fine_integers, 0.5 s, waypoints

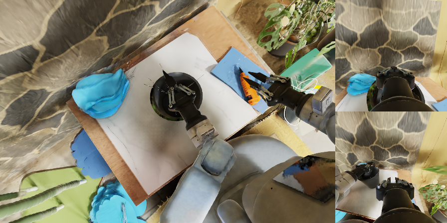R 326 -155 192, 83 24 -51, 26 -97 -3, 21. L 470 48 175, 99 -2 -10, -2 -100 -3, 0. Camera 244 174 1008, 14 -9 -99, -53 -85 0
32556,-15546,19178,-25832,-3137,-14678,2129,46968,4796,17539,-23251,535,-21063,47

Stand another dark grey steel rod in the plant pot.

32548,-15548,19163,-25824,-3132,-14694,2224,46820,4734,16832,-23286,581,-21001,0
